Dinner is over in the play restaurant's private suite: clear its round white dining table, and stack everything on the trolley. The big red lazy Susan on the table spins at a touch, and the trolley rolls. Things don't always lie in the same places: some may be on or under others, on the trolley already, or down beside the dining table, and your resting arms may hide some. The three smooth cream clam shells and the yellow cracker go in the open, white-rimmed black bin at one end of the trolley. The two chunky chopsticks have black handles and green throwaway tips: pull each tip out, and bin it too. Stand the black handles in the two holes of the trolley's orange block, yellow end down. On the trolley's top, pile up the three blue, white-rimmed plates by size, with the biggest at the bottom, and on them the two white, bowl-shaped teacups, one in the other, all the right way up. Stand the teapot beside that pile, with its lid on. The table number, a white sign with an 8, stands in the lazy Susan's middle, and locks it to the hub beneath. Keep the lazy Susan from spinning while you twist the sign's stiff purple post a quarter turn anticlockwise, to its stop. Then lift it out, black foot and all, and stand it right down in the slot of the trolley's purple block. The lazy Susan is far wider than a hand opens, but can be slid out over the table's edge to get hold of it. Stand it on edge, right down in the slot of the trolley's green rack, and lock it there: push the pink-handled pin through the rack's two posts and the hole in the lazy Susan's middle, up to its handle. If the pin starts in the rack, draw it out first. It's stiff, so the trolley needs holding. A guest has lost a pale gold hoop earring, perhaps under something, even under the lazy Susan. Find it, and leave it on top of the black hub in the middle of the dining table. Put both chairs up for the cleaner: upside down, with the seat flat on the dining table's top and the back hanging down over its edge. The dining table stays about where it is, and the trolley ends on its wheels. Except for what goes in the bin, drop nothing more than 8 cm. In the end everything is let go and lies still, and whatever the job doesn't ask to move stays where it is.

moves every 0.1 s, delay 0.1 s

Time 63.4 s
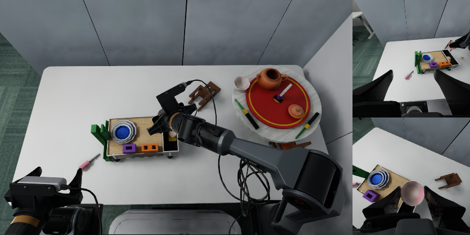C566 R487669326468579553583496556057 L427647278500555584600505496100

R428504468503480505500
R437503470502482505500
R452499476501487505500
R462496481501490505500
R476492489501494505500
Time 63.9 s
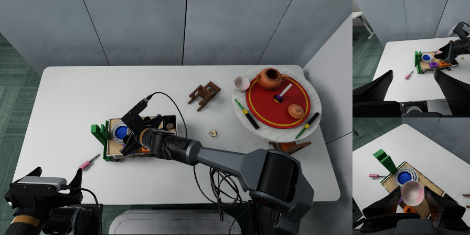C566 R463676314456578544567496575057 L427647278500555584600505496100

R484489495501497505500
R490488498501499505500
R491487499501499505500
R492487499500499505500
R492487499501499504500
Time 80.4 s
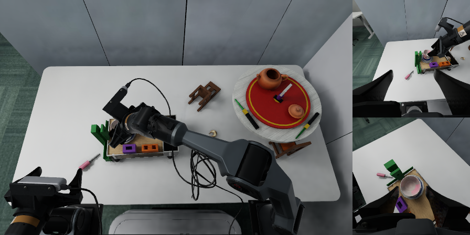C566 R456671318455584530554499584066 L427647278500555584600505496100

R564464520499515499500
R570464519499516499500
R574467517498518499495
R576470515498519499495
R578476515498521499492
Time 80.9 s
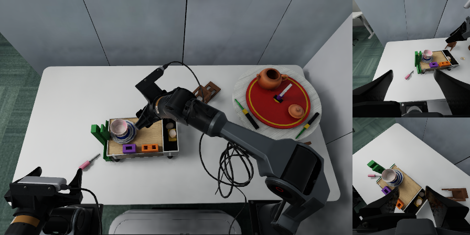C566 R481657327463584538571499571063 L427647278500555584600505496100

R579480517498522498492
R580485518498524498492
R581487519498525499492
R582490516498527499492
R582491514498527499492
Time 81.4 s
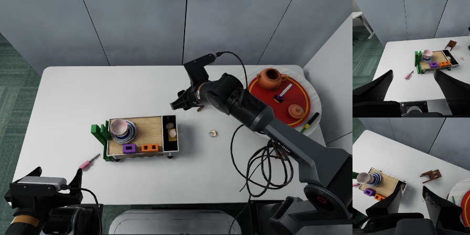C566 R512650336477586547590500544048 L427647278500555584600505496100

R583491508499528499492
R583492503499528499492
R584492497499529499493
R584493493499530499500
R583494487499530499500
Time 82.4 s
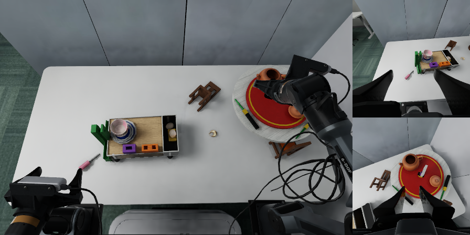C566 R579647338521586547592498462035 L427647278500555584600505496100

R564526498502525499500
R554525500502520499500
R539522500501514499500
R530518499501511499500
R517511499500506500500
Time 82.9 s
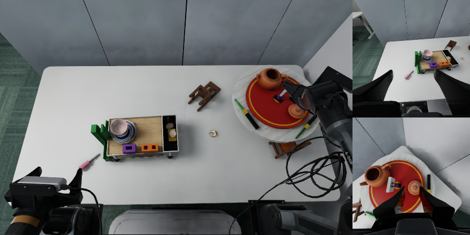C566 R603656337537584540576498434035 L427647278500555584600505496100

R508506500
R502503500
R500502500
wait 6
R499510500
R498520500
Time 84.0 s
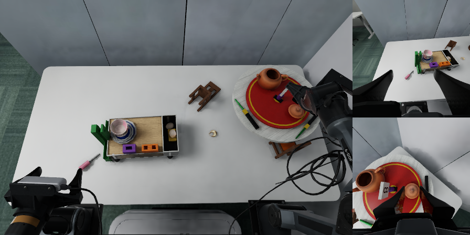C566 R606658337538584538573498432035 L427647278500555584600505496100

R498525501500501500500
R499524501
R500519501
R500515501
R500510501
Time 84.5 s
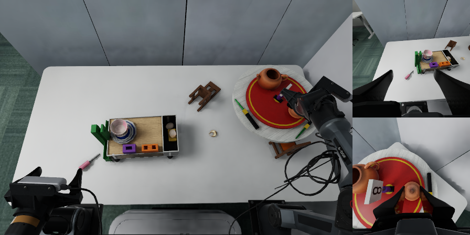C566 R606667337538585537573497431035 L427647278500555584600505496100

R500507501501501499500
R500504501
hold
hold
hold
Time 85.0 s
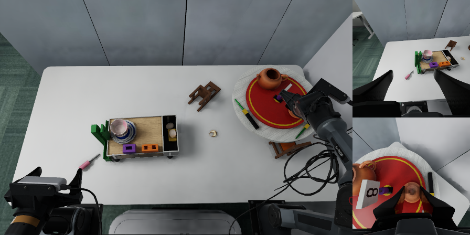C566 R607669337539584537572497430034 L427647278500555584600505496100

hold
hold
R499500500500500500495
R500500500500500500495
R500500499500500500492
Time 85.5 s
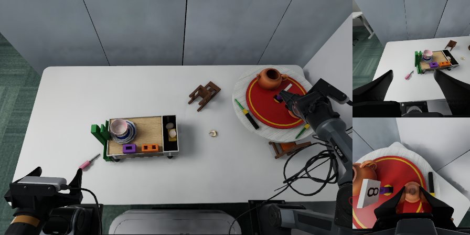C566 R606670337539584538572497431031 L427647278500555584600505496100

R500500500500500500492
R500500500500500500492
R500499500500500500492
R500499500500500500492
R500499500500500500492
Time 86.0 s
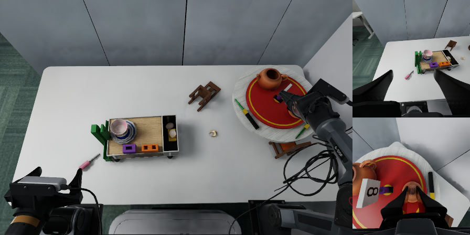C566 R606670337539584538572497431017 L427647278500555584600505496100

R500499500500500500493
R500499500500500500495
R500499500500500501495
R500500500500501501495
R500500500500500500506
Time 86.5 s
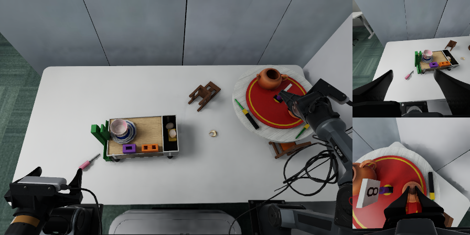C566 R606670337539584538572497431011 L427647278500555584600505496100

hold
hold
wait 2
R500483500
R500467500
R501444500
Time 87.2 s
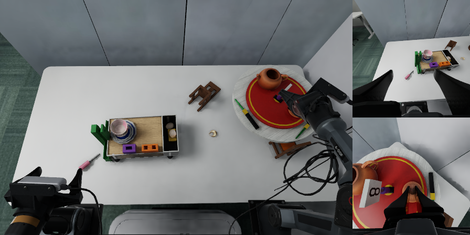C566 R606668338539584538572498431011 L427647278500555584600505496100

R501429500500501499500
R485434514500495500500
R470446528500489500500
R454474542499484500500
R446499549498482500500
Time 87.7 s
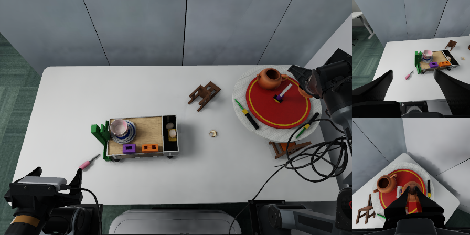C566 R601643345537583542576499435011 L427647278500555584600505496100

R448514544497484500500
R453519537498486499500
R469519524500491499500
R482520515502495500500
R494513508
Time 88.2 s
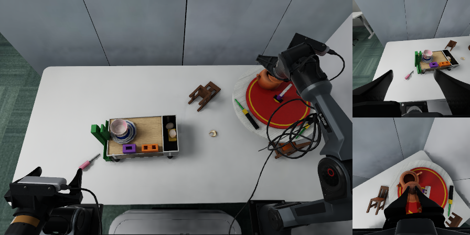C566 R583649359529585545587497450011 L427647278500555584600505496100

R499507504
R501502502
hold
hold
hold
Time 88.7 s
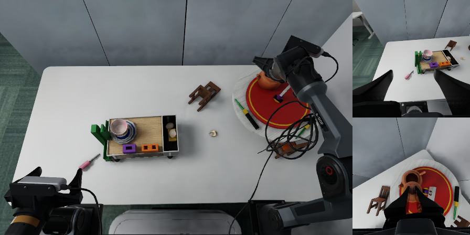C566 R582652360528585546587498451011 L427647278500555584600505496100

hold
hold
hold
hold
hold
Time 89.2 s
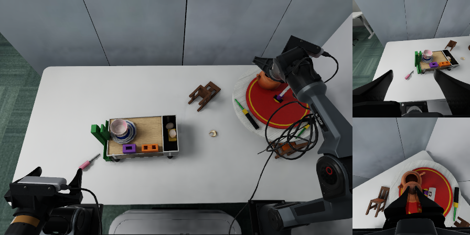C566 R582652360528584546587497451011 L427647278500555584600505496100

R506502510
R512504521499501501500
R514508524
R513510521
R506512513
R502511508
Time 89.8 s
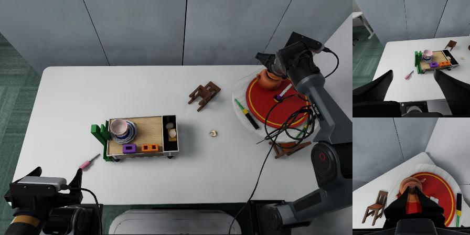C566 R586655367529584545586497450012 L427647278500555584600505496100

R499510504
R500510502
R500509500
R501506500
R501503500
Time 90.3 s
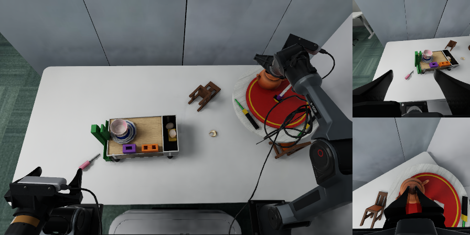C566 R586658368528584546587498451012 L427647278500555584600505496100

R502502500
R502502500
R502502500
R501502500
hold
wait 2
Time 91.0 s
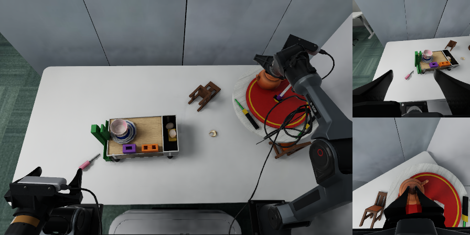C566 R586659368528585545587497451012 L427647278500555584600505496100

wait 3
R499500500500500500514
R499500500500500500512
R500500500500500500507
hold
hold
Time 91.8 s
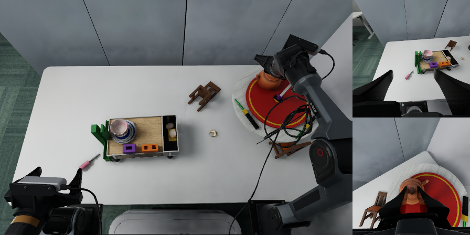C566 R586659368528585545587498451023 L427647278500555584600505496100

hold
R496491495 L505488509501504500460
R492482489 L510476519502507500460
R492478478 L519460534504512499460
R492475468500502501500 L526449545506516499460
R495480459499503502500 L536448553506518498460
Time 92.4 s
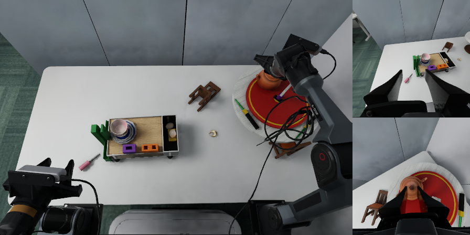C566 R585655365528584545587497451023 L430640285506555583599505489046

R499487453498505502500 L541450557506518497462
R502496455497506502512 L547456558506517497478
R503501460497508502512 L553461557506517497500
R506506470497509502506 L559468554506516496500
R507509477497509501500 L561472553506515496500
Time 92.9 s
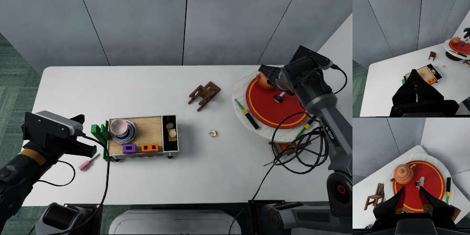C566 R585652350529586542583499444034 L448623307529550582593504465000

R508510487498508501500 L565479550505514496500
R509511494498508500500 L569483547505515496500
R509510498498507500500 L574490541505515496500
R509511501498507499500 L575494537505514496500
R509514502498506499500 L579500530504514496500
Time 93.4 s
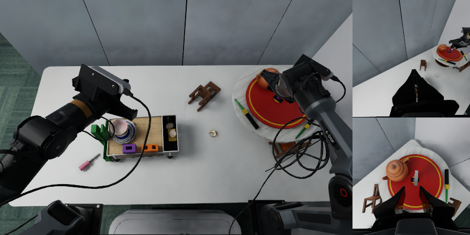C566 R587657346530588536577500436035 L475619328546546576584504447000

R510515502498506499500 L579502526504513495500
R509513502498506499500 L580506521504513495500
R508512502498506500500 L580510518504512495500
R506508502499504499500 L579514515504511495500
R505503501 L579517513503511495500
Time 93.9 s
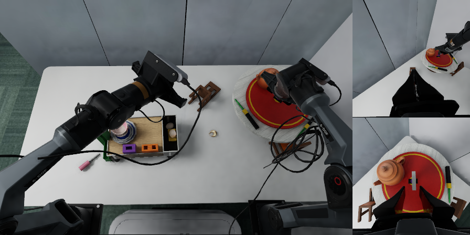C566 R589662347532589531571499430035 L507625338561542567573503432000

R503500501 L577521512503510496500
R503499500 L576525510503509496500
R503499500 L574529507503508495500
R503499500 L573532504502508495500
R503500500 L570536499503508496500
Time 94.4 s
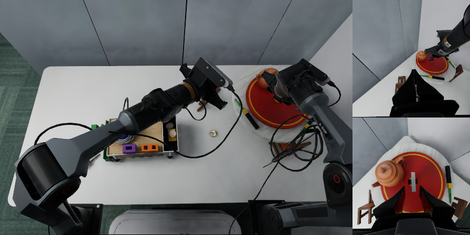C566 R590663347533589531570499429035 L537638344571538560564502423000

L568539496503507496500
L564542491503507496500
L562544488502507496500
L552540486501506496500
L544534486501505496500
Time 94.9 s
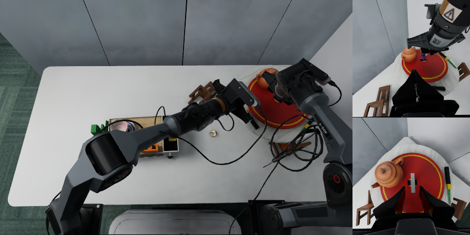C566 R590663347534589531570498429035 L563660342577536552555503417000

L532524488502504496500
L525515490502503496500
L516504493502502496500
L509496495501501497500
L506492497501501497500
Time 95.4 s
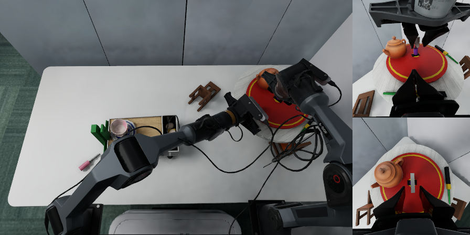C566 R590663347534589531570498429035 L573672338580535549552503414000

L504491498
L504491497
L504492498
L503493498
L503495498
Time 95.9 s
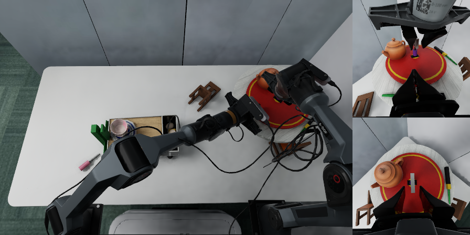C566 R590663347534589531570498429035 L574671338581533549551502414000

L501497498
L501498499
hold
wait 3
R503509504500499500500
R506518507
